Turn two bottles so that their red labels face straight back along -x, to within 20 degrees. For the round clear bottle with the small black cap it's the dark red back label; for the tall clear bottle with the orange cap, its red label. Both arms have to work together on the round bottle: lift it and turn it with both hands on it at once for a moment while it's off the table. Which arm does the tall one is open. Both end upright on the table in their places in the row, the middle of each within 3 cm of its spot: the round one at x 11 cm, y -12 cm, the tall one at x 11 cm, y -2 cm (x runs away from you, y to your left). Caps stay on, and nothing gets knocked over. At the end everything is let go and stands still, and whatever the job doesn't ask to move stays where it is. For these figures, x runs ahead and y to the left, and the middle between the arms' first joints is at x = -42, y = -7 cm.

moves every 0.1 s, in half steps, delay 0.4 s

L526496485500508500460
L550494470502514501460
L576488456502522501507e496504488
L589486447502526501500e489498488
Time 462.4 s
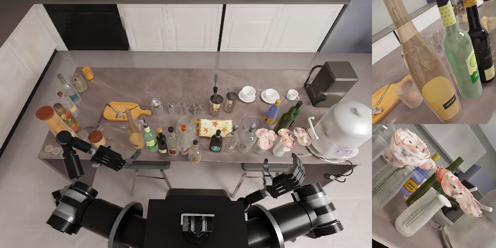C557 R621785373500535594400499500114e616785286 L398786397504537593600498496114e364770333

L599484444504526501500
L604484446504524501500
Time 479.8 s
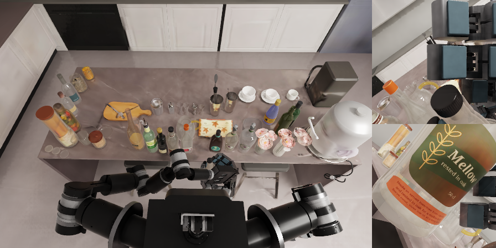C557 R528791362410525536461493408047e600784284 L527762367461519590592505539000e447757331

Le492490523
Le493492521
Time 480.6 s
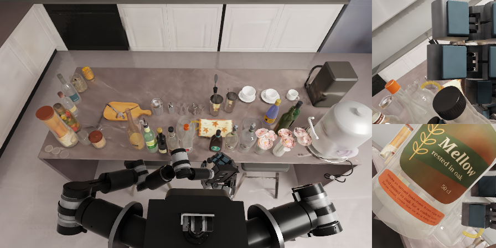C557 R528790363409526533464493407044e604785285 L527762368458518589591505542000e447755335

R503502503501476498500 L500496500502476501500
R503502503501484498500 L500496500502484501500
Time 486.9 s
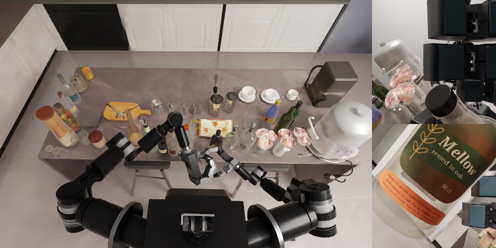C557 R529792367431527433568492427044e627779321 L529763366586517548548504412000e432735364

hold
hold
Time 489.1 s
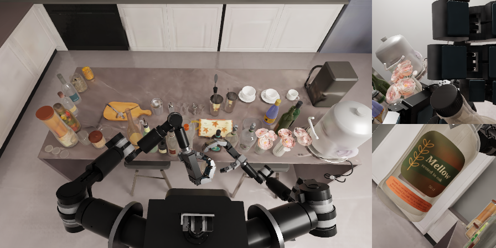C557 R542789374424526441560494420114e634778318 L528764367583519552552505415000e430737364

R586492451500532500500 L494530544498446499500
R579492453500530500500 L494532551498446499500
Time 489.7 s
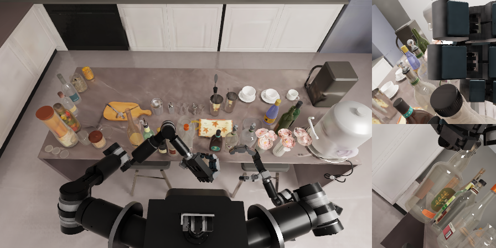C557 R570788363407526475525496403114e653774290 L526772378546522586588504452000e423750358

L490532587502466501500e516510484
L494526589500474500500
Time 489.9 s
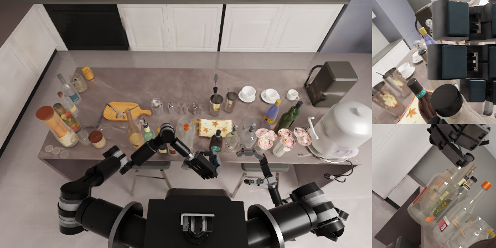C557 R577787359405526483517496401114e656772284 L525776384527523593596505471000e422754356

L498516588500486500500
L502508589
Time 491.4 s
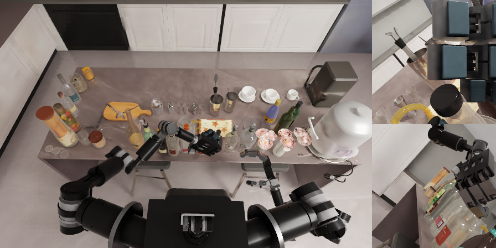C557 R579787358404526486514496401114e656771282 L524789421496522598600504504000e428750357

L500500500500500500505
hold
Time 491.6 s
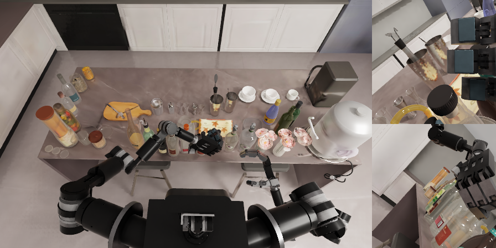C557 R579787358404526486514496401114e656771282 L524789421496521598600504503034e428750357

hold
hold
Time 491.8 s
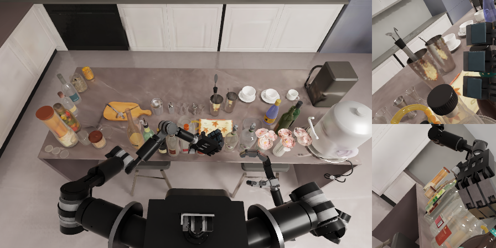C557 R579787358404526486514496401114e656771282 L524789421496521598600504503058e428750357

hold
hold
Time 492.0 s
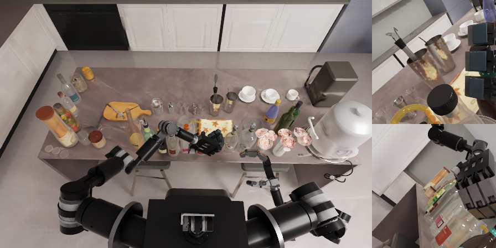C557 R579787358404526486514496401114e656771282 L524789421496521598600504503058e428750357

L494498487
L489496475
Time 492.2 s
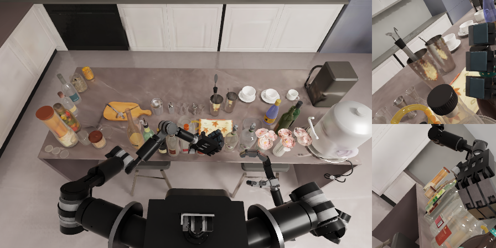C557 R579787358404526486514496401114e656771282 L524789421496521598600504503059e428750356

L494494449
L498490430
L497484408
L493476394
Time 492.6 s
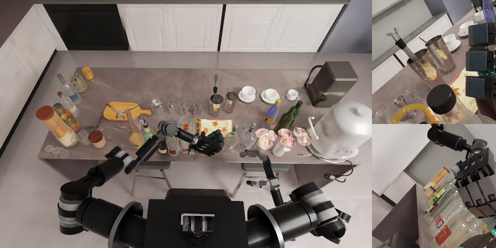C557 R579787358404526486514496401114e656771282 L523789419496522598600503504059e427752356

L461474403500504500500
L434472415499508497500
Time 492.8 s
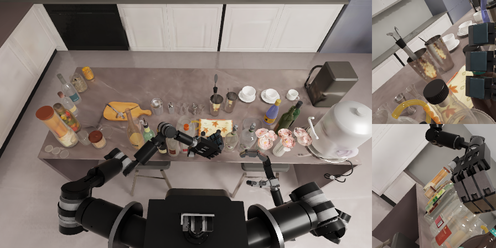C557 R579787358404526486514496401114e656771282 L523788413495522597600504504059e425754354

L411476430497510497500e423534483
L404478439497512497500e419530484
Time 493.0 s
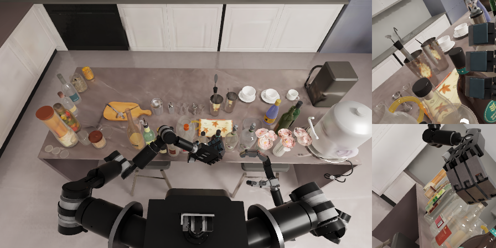C557 R579787358404526486514496401114e656771282 L522785403495522597600503504059e422758352

L406484446496510499500
L413484450497508497500
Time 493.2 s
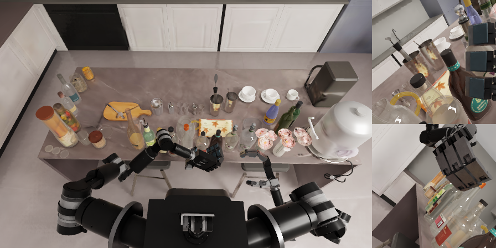C557 R579787358404526486514496401114e656771282 L518782392498522597600503502059e417762350

L432486463499508497500
L448490472498506499500
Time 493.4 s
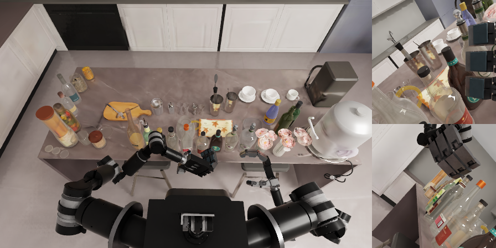C557 R579787358404526486514496401114e656771282 L508779385502523597600501498059e409765349

L473496487
L491500495
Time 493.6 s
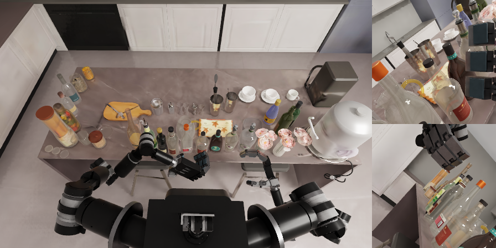C557 R579787358404526486514496401114e656771282 L499777380505525597600500494059e401766348

hold
hold
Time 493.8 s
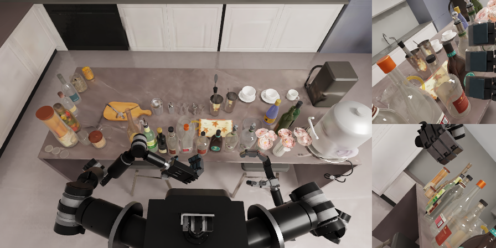C557 R579787358404526486514496401114e656771282 L492776376508525596600500491059e394767348

hold
hold
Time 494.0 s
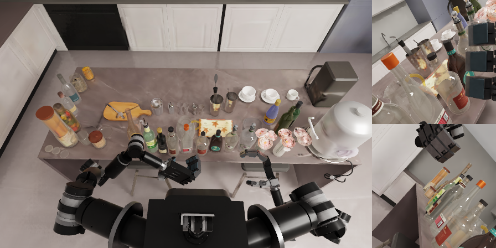C557 R579787358404526486514496401114e656771282 L490776375509526596600500491059e391767348

hold
hold
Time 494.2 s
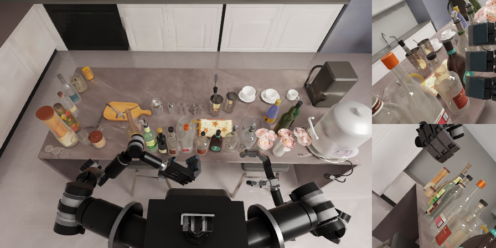C557 R579787358404526486514496401114e656771282 L490776375509526596600500491059e391767347

hold
hold
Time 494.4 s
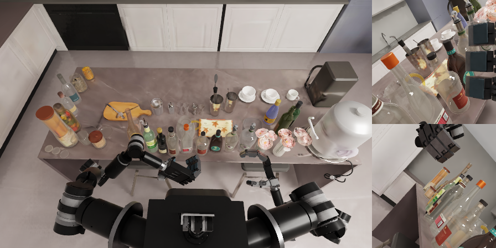C557 R579787358404526486514496401114e656771282 L490776375509526596600500491059e391767347

hold
hold
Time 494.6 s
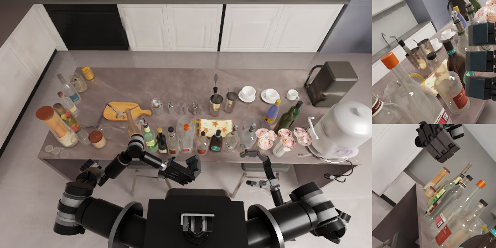C557 R579787358404526486514496401114e656771282 L490776375509526596600500491059e391767347

hold
hold
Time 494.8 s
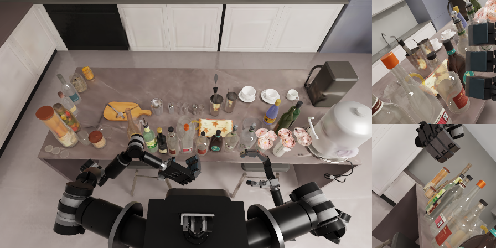C557 R579787358404526486514496401114e656771282 L490776375509526596600500491059e391767347

hold
hold
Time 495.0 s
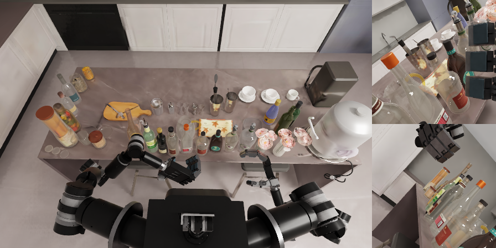C557 R579787358404526486514496401114e656771282 L490776375509526596600500491059e391767347

done
